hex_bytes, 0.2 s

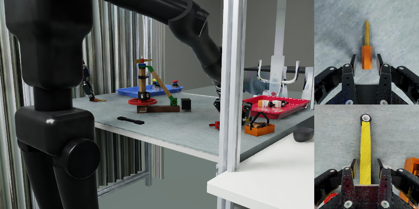R 291 270 1078, 36 83 43, 77 1 -64, 42. L -347 269 1597, 33 94 4, 11 0 -99, 40. Camera 289, 0 19 98, 100 1 0

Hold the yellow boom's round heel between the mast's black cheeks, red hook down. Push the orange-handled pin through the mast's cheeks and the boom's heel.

7FB7FB8008088008079CB8008018067FC804812A44
